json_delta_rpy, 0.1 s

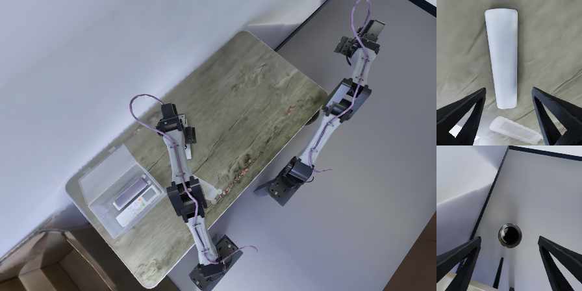R 178 -858 123, 18 -63 -76, -96 -27 0, 88. L 444 -32 57, 6 -11 -99, -62 -78 5, 73. Camera 137 68 990, 18 -19 -96, -72 -69 0

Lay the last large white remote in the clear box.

{"left": {"position": {"x": -0.1, "y": 0.3, "z": -0.6}}}
